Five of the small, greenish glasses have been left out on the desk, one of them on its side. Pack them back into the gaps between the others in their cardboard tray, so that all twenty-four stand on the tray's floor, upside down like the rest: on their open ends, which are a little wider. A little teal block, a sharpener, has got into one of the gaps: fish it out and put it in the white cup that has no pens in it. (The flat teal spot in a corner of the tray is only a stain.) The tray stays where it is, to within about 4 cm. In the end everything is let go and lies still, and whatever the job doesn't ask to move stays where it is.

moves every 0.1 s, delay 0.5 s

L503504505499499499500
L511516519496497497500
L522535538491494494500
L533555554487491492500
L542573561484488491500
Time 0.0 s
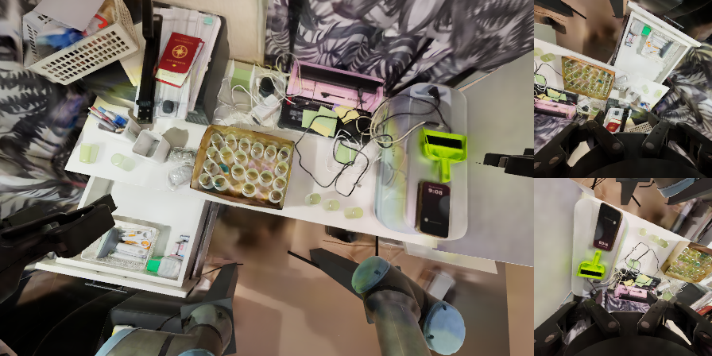C577 R622586283492589545401497488088 L441579257494586550401502485088

L549588561482486492500
L551600555480484493500
L550606545480484495500
L546604533482484496500
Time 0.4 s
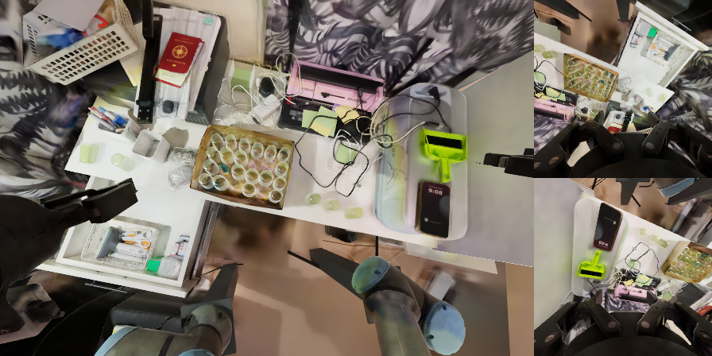C577 R622586283492589545401497488088 L445587266495590543402505479088

L540593521484486498500
L530575511487488499500
L519548505492493500500
L508521502497497500500
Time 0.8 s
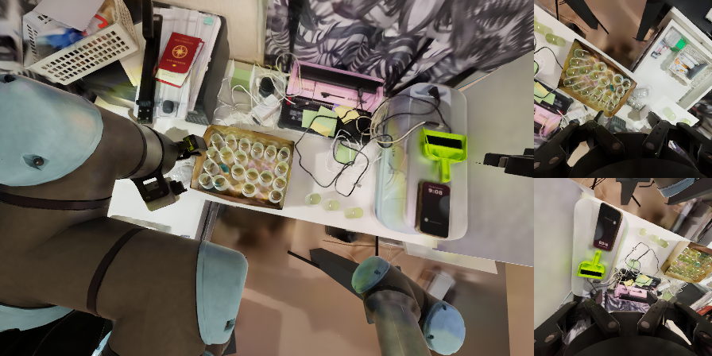C577 R622586283492589545401497488088 L463620287499598521409507460088

L502505501
hold
hold
hold
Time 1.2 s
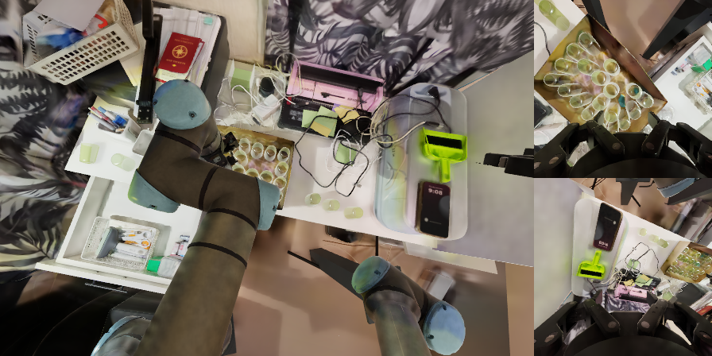C577 R622586283492589545401497488088 L475650295500600502416501445088

hold
L501506500500500500460
L501512499500500500460
L501516498500499500460
L501516498500499500465
L502516498500500500481
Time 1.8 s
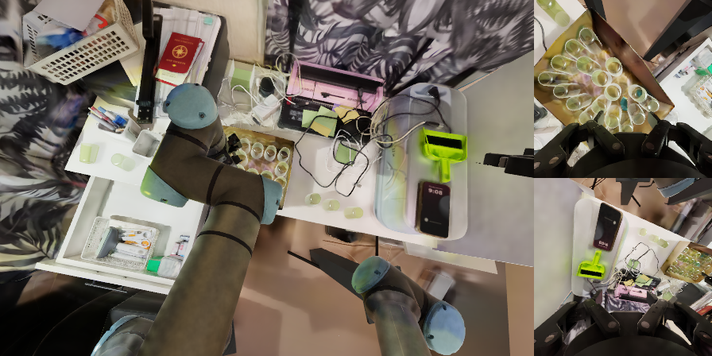C577 R622586283492589545401497488088 L477655295500600500418500443088

L502517499500500500489
L501517499
L500516499
L500516499
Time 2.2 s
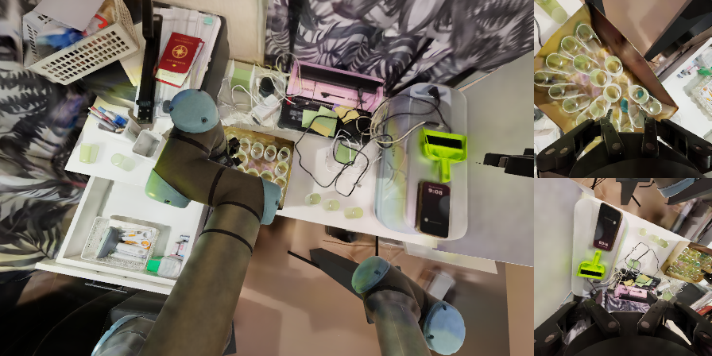C577 R622586283492589545401497488088 L477659295500600500418500443052

L500516500
L500517500
L500516499
L500516499
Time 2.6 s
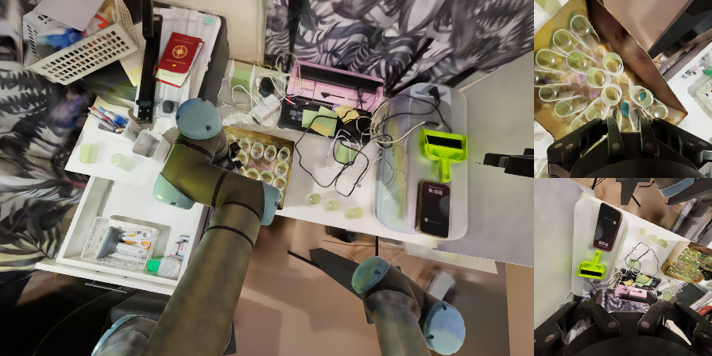C577 R622586283492589545401497488088 L478665295500600500418500442037

L500516499
L500512500500500500464
L500508499500500500464
L500503500500500500464
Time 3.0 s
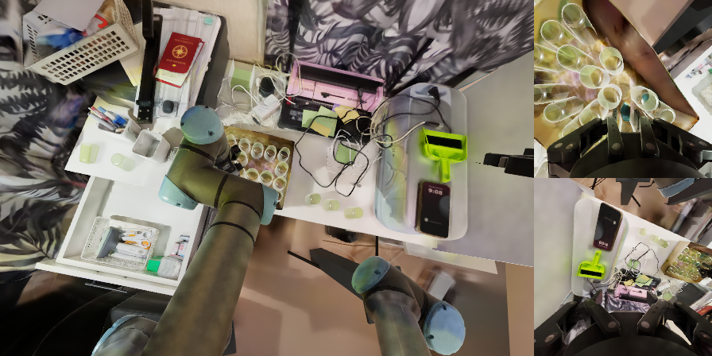C577 R622586283492589545401497488088 L478671295500600500418500442037

L500502499500500500477
L500492498499500500477
L500486499500500500477
L500468499
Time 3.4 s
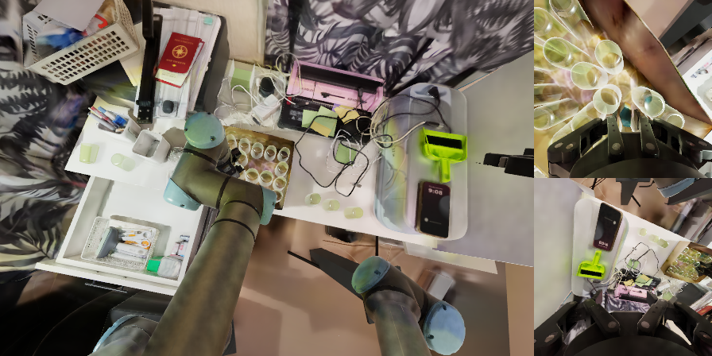C577 R622586283492589545401497488088 L478675295500600500418500442036

L500459500
L497445501501504500490
L494439501501507499490
L476443502503514498490
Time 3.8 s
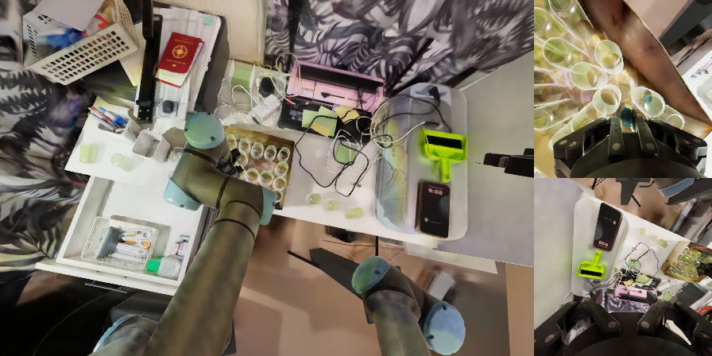C577 R622586283492589545401497488088 L478674294500600500418500442024

L461452503505518497490
L448461503506521497490
L448462503506521497490
L447463503506521498490
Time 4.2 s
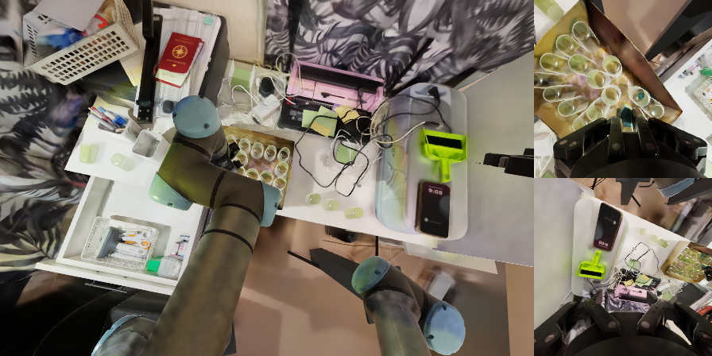C577 R622586283492589545401497488088 L477658294500600500417500445024

L447463503507521499490
L447463504508521500490
L447463504508520501490
L467476502505513501490
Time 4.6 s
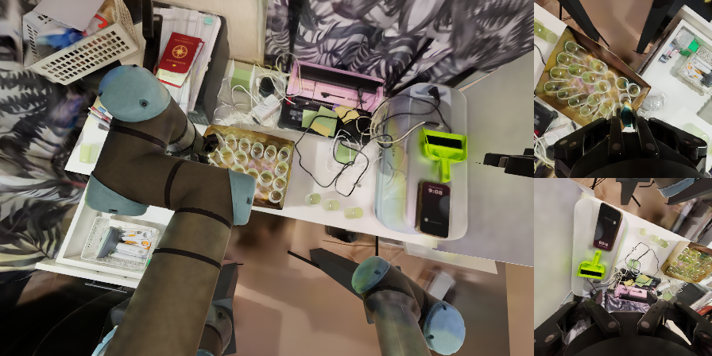C577 R622586283492589545401497488088 L463641295504600505407506465024

L486490500502505501490
hold
hold
hold
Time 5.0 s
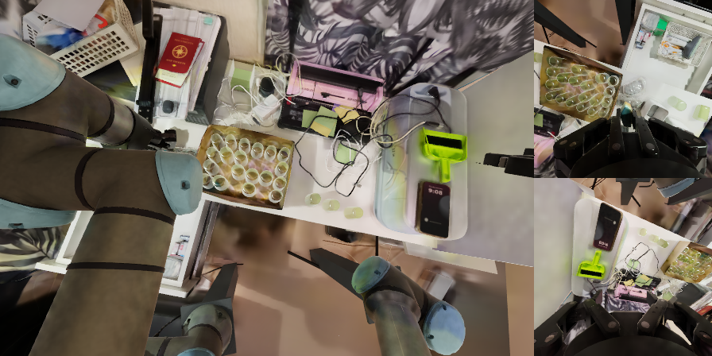C577 R622586283492589545401497488088 L443628296508599513401509492024

L496506504501502500490
L483523513503507501490
L466546523505514502490
L453563526507518503490
L448568522507519504490
L452561514506517504490
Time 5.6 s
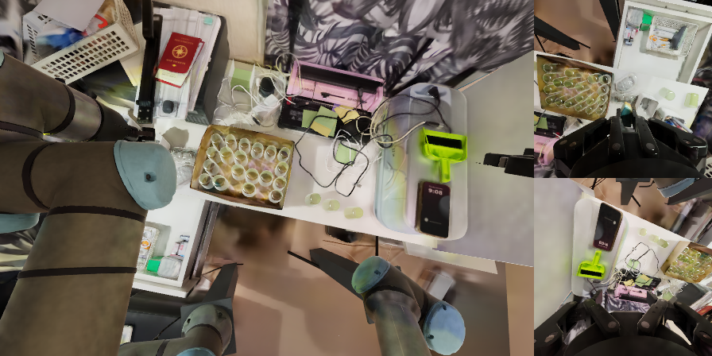C577 R622586283492589545401497488088 L437624297508599515400508500024

L467543507504512503490
L485520502502505501490
L497506500
hold
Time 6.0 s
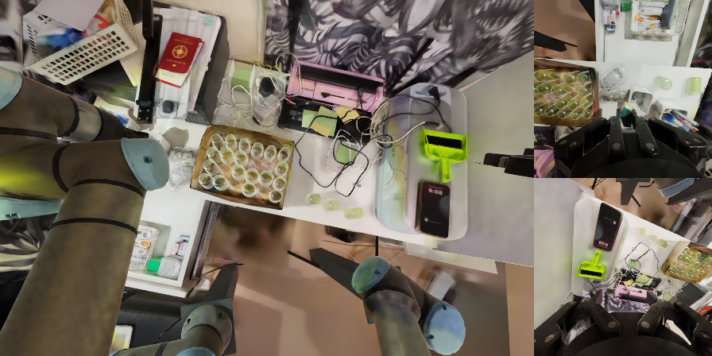C577 R622586283492589545401497488088 L424640305508597521402504518024

hold
hold
L501505502
L502510505500501500490
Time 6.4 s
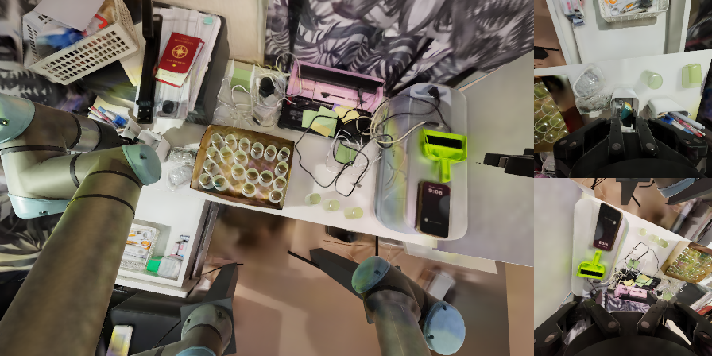C577 R622586283492589545401497488088 L414654307508597525405500531024

L502514506
L502515505
L502515504
L502515503
L502515503
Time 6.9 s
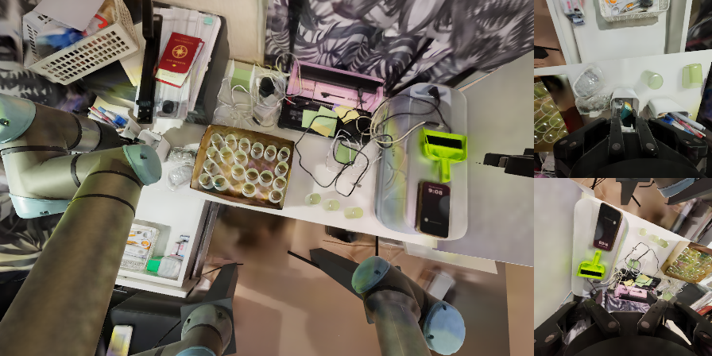C577 R622586283492589545401497488088 L414655308508597525405500531024

L501515503
L501515504
L501515504
L502515504
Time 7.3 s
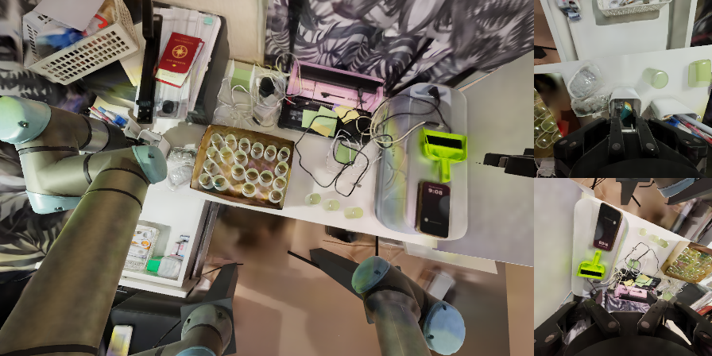C577 R622586283492589545401497488088 L414660309508597525405500531024

L502515503
L501512502500501500514
L500508501500501500508
L500503501500500500508
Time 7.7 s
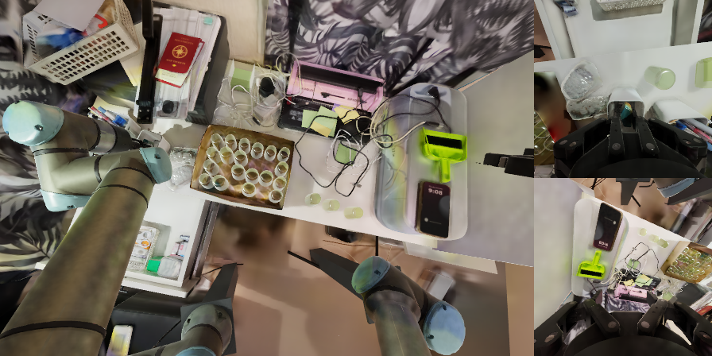C577 R622586283492589545401497488088 L415665311508597525405500532024

hold
L499493498
L499486496
L497470493500502501500
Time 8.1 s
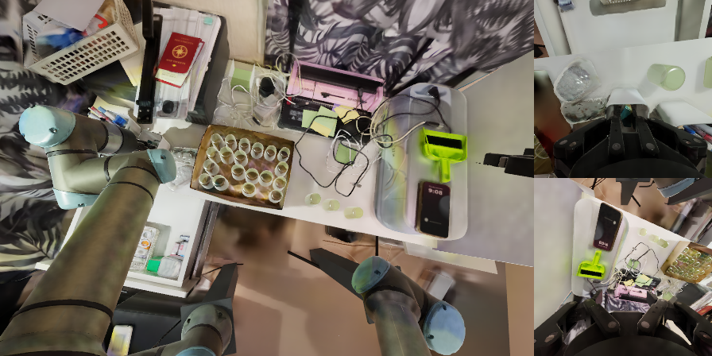C577 R622586283492589545401497488088 L415670312508597525405500532026

L496460492
L482451488497509504531
L470450484495515506531
L457453480494520508531
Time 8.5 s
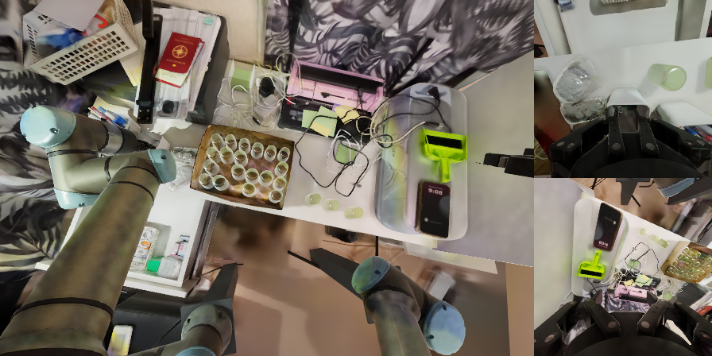C577 R622586283492589545401497488088 L415670312508597525405500532031

L454459477494520507518
L469476485496512504505
L487490494498505502500
hold
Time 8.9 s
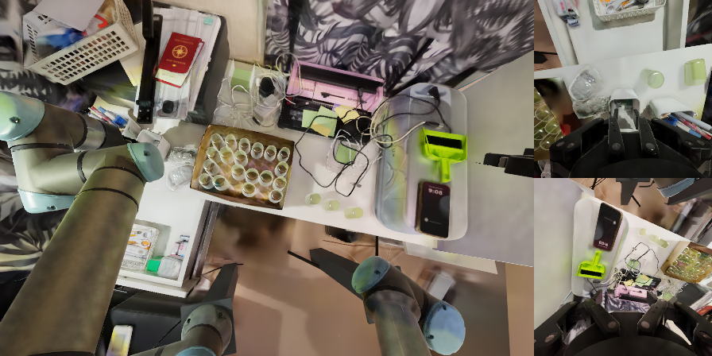C577 R622586283492589545401497488088 L412655308507597522408498538038

hold
hold
hold
L498505500499503500500
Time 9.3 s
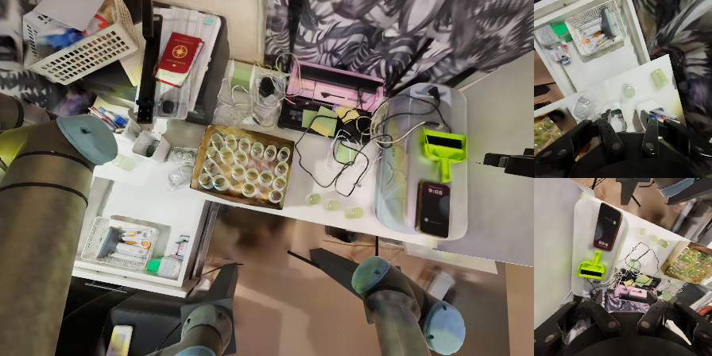C577 R622586283492589545401497488088 L398643301504599514418495557063

L492520499496510502500
L485539498493519504500
L481550497491525505500
L482549496491524504500
L488535497493517502500
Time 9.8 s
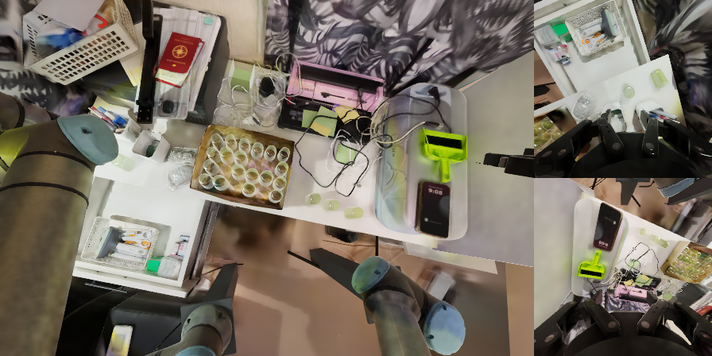C577 R622586283492589545401497488088 L398643301503599514418495557063

L494517498497508501500
L498504500
hold
hold
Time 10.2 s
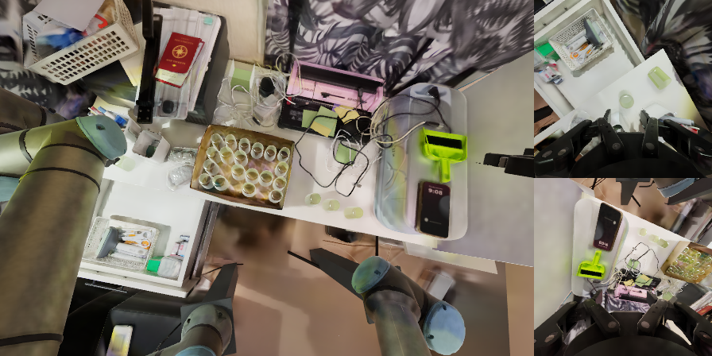C577 R622586283492589545401497488088 L393656300501600504434497575063

hold
L499504500
L499509500
L499513500
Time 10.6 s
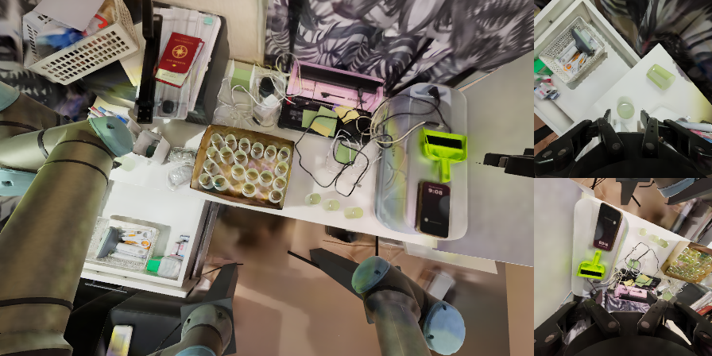C577 R622586283492589545401497488088 L391663300500600500443500582063

L500514500
L500514500
L500514500
L500514499
L500514499
L500511499500500500460
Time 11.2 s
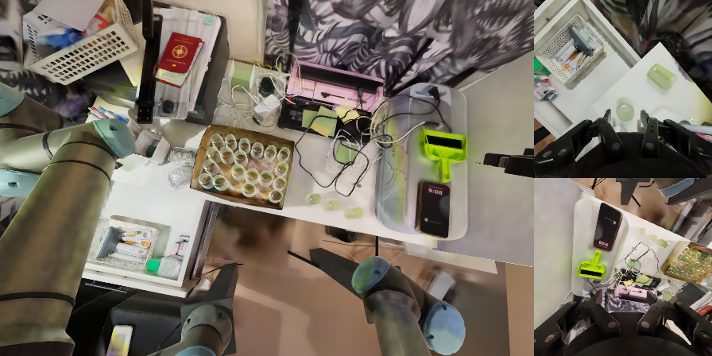C577 R622586283492589545401497488088 L391665300500600501443500582063

L500508500500500500460
L500504500500500500460
L500503499499500500460
L501495499499500500460
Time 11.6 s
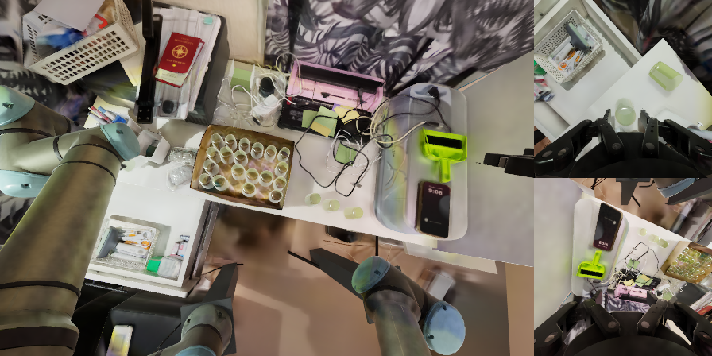C577 R622586283492589545401497488088 L391670300500600501443500582063

L501488499499500500460
L505471498500500500460
L509460497
L519450492
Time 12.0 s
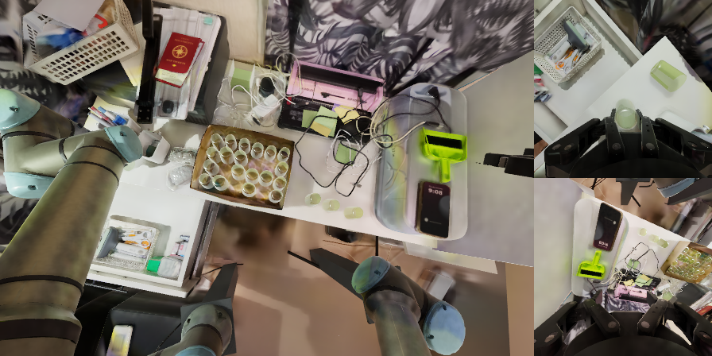C577 R622586283492589545401497488088 L391672300500600501443499582042

L527447489
L537449485
L542454482
L528473488
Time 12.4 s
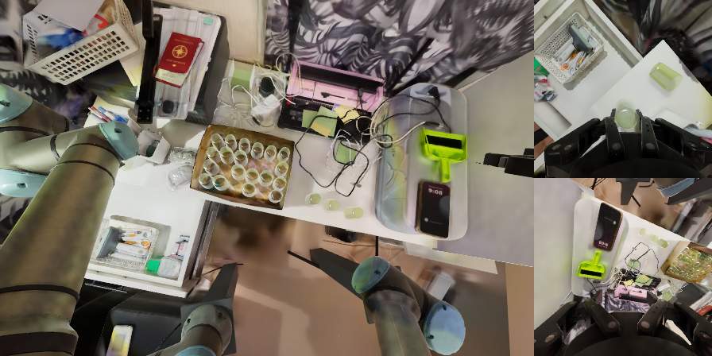C577 R622586283492589545401497488088 L392666299500600500443500582042

L512488495
hold
hold
hold
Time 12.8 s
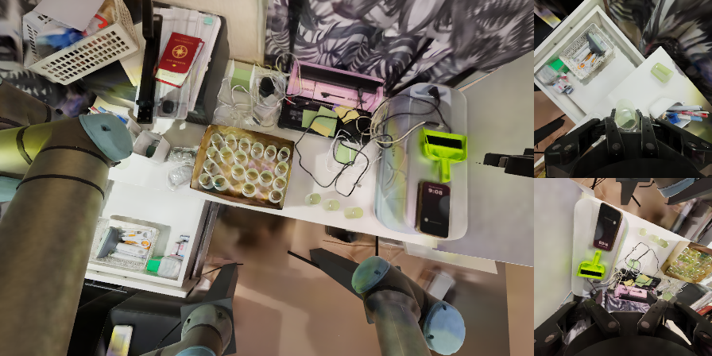C577 R622586283492589545401497488088 L402647295500600500443500582042

L510501502
L537504505
L575507507
L607509503
L625511493
L629513481
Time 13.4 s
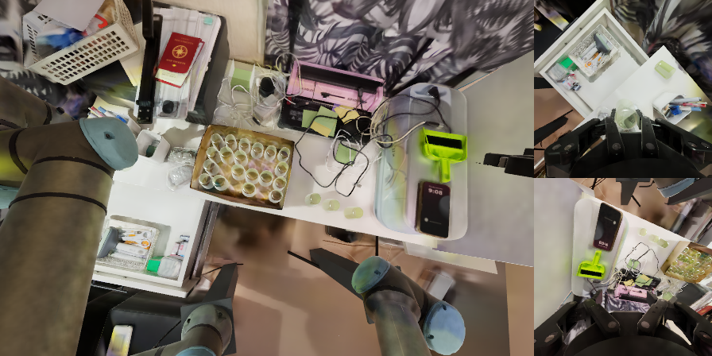C577 R622586283492589545401497488088 L407642293500600500443500582042

L621513470
L604513464
L579511465
L549507475
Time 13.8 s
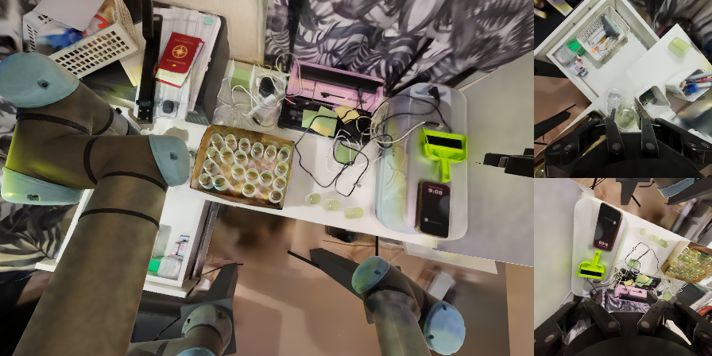C577 R622586283492589545401497488088 L436645294500600500443500582042

L521503488
L505500497
hold
hold
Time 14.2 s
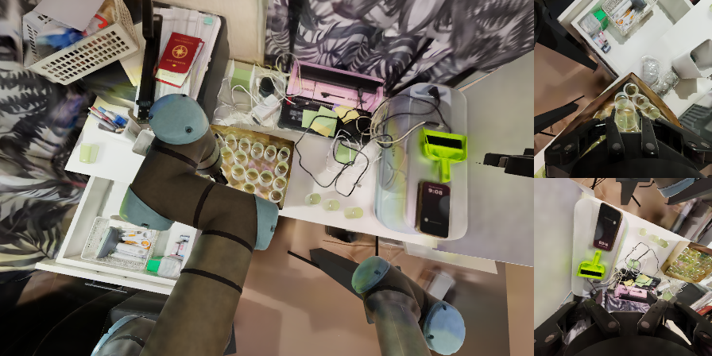C577 R622586283492589545401497488088 L478650284500600500443500582042

hold
L500505500
L499511501
L499515500
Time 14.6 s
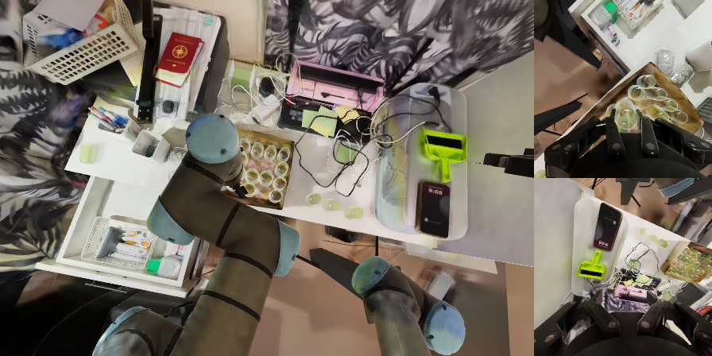C577 R622586283492589545401497488088 L487651280500600500443500582042

L499515500
L500515499
L500516500
L500516499
L500515499
L500515499
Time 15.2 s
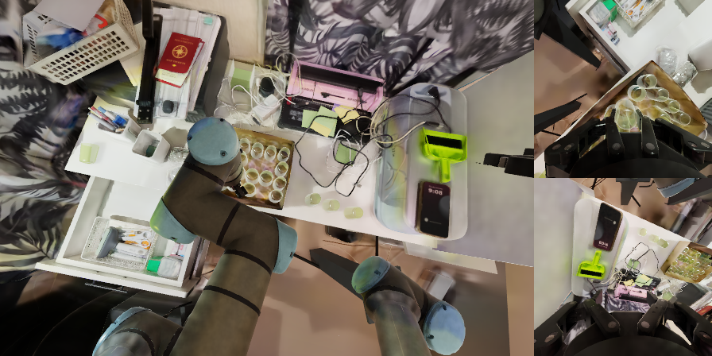C577 R622586283492589545401497488088 L487654280500600500443500582042

L500515500
L500516500
L500515499
L500515499
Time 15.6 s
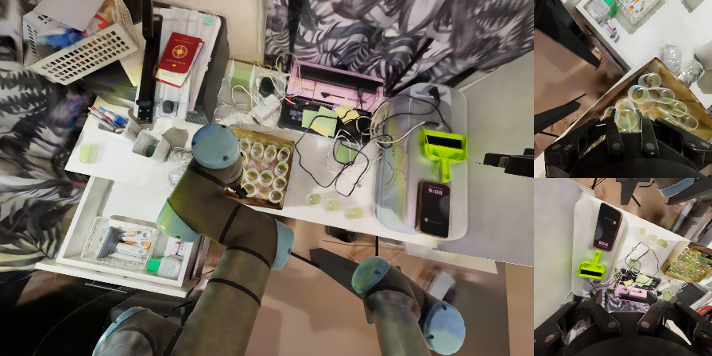C577 R622586283492589545401497488088 L487660280500600500443500582042

L500515499
L500512500500500500514
L500508499500500500508
L500503499500500500508
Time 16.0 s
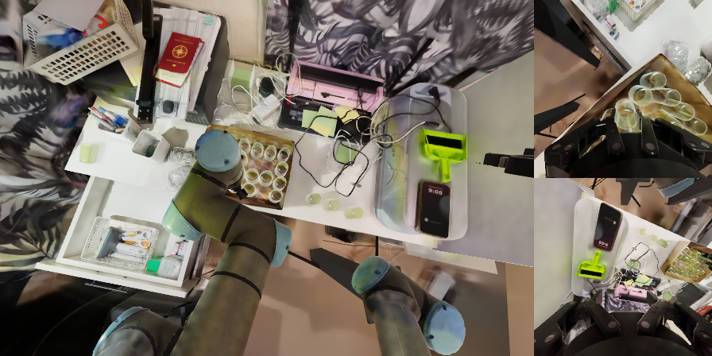C577 R622586283492589545401497488088 L487665280500600500443500582042

hold
L500494500
L500487500
L499470500501497498500
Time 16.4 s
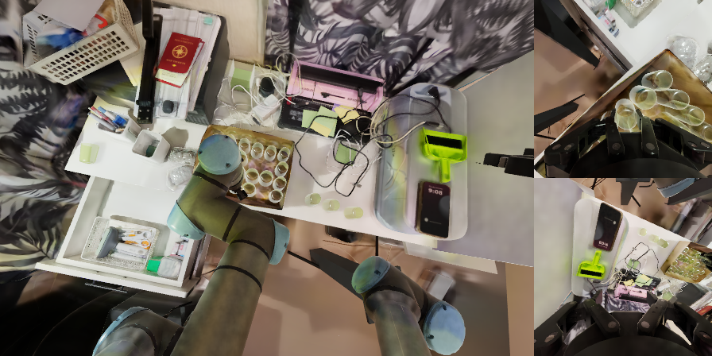C577 R622586283492589545401497488088 L487670280500600500443500582044

L497459499502495496500
L483451497505489492513
L469451494507486490513
L458453491509483488512
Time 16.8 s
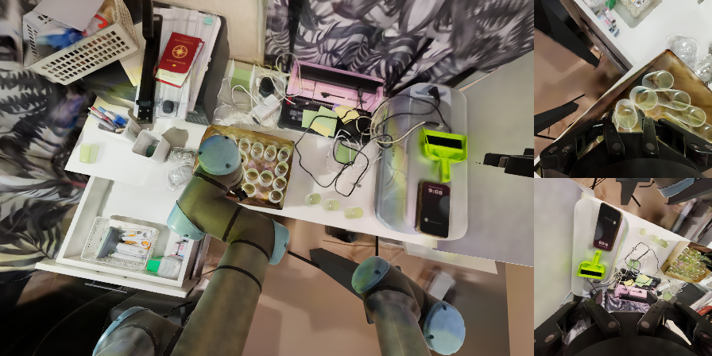C577 R622586283492589545401497488088 L487669280500600500442500582050

L457454490509484489500
L472472493506490493500
L488489497502496497500
L500502499
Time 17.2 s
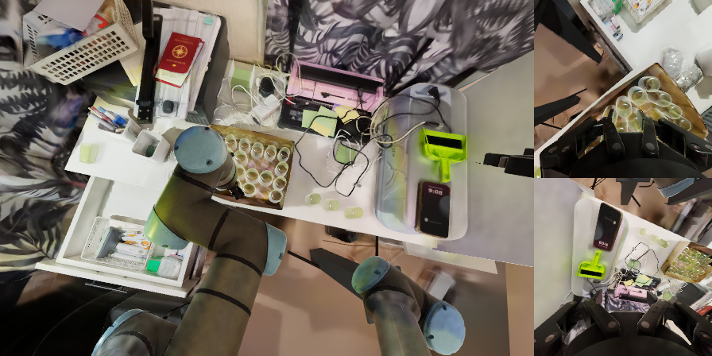C577 R622586283492589545401497488088 L483654279506600505435501576056

hold
hold
hold
L498501503500499500500
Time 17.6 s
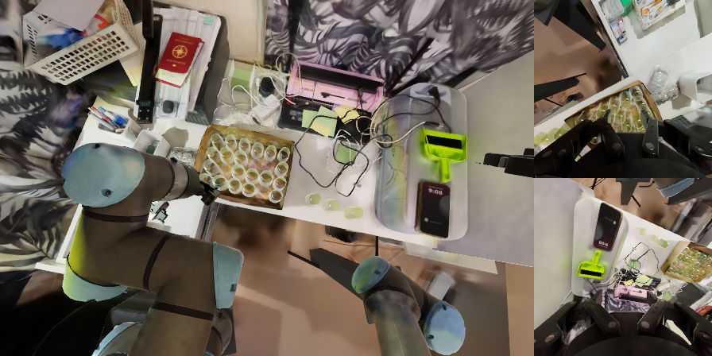C577 R622586283492589545401497488088 L470640276516597516424502565063

L493502511502497498500
L485505524504494496500
L475507535506490494500
L463510543508488493500
L450513548510486491500
L436516550512485491500
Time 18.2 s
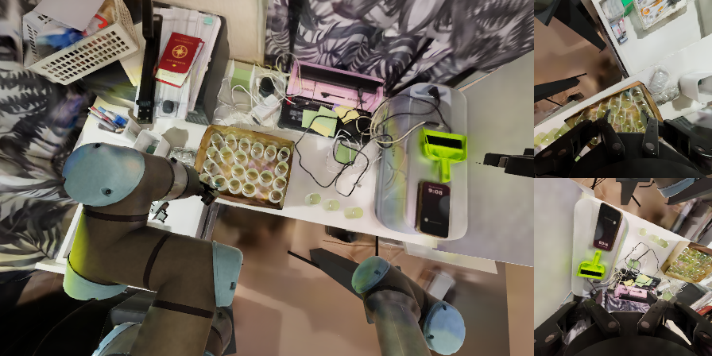C577 R622586283492589545401497488088 L470640276516597516424503564063

L423518548513483491500
L411520542515482492500
L401523532516483493500
L395525520517483495500
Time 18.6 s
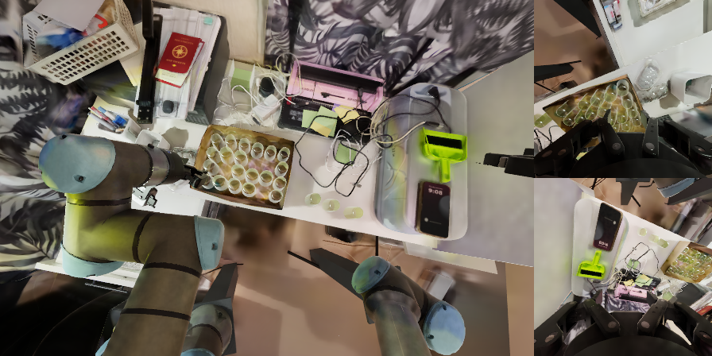C577 R622586283492589545401497488088 L459643290521594527416504554063

L393525507516484497500
L395525494516484498500
L401525483515486499500
L411524475514487500500
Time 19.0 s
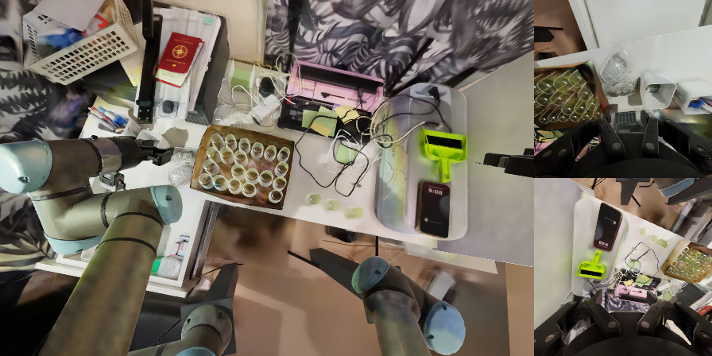C577 R622586283492589545401497488088 L430650306523585548407505536063

L424522472512489501500
L439518472509491501500
L456514476507494501500
L474509484504496501500
